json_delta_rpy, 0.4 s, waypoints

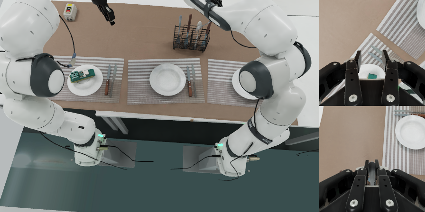R 580 -259 308, 4 -53 -85, -100 -5 -2, 14. L 520 285 284, -6 -14 -99, -73 -66 14, 40. Camera -184 -3 1022, 35 2 -94, 7 -100 1

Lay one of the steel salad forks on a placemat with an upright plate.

{"right": {"position": {"x": -46.2, "y": 156.6, "z": -33.1}, "rotation": {"roll": 31.8, "pitch": 2.8, "yaw": 2.2}, "grip": 0.00}, "left": {"position": {"x": -15.1, "y": -108.8, "z": -1.1}, "rotation": {"roll": -5.4, "pitch": -11.4, "yaw": -26.8}, "grip": 0.45}}
